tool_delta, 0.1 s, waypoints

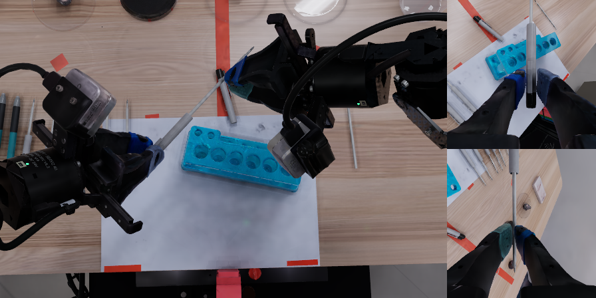R 11 510 140, -85 51 12, -43 -81 39, 2. L -70 511 66, 69 64 32, 67 -42 -61, 9. Camera 698, 0 99 13, 100 0 0

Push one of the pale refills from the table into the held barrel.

R503500501500500500498 L500500500500500500491
